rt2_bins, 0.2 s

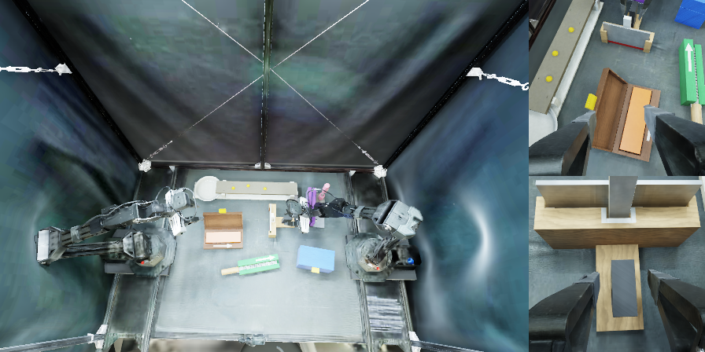R 155 -111 53, 2 73 -68, 100 0 3, 39. L 93 226 299, 26 -71 -65, -94 -34 -1, 40. Camera -218 -1 1239, 44 -1 -90, 2 -100 2

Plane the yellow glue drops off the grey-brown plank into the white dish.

0 128 128 128 128 128 127 90 128 128 128 128 128 128 91
